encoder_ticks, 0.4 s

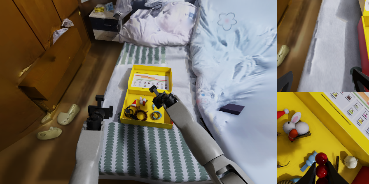R joints -16 -10 25 74 11 -43 18, 680 -65 100, 59 22 -78, 57 -79 21, 17. L joints -6 7 0 -98 1 39 0, 596 277 156, 79 6 -61, -2 -99 -11, 89. Torso joints -452. Base. Camera 161 61 876, 60 -1 -80, -2 -100 -1
1861,1940,2338,2886,2179,1560,2255,17,1978,2133,2050,936,2054,2493,2053,89,-452,0,0,2048

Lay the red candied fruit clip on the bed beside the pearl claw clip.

1924,1932,2326,2963,2178,1601,2240,0,1978,2133,2050,936,2054,2493,2053,89,-452,0,0,2048
